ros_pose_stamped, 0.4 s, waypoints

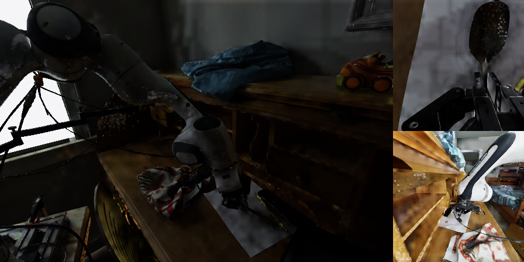R 653 40 25, 34 -1 -94, 87 39 31, 8. Camera 369 -393 521, 28 88 -39, 94 -33 -7
pose: {position: {x: 0.6535, y: 0.0397, z: 0.0250}, orientation: {x: 0.544, y: 0.821, z: 0.091, w: 0.145}}
gripper: {position: 0.0081}

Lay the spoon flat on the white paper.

pose: {position: {x: 0.6502, y: 0.0397, z: 0.0277}, orientation: {x: 0.544, y: 0.822, z: 0.091, w: 0.144}}
gripper: {position: 0.0031}
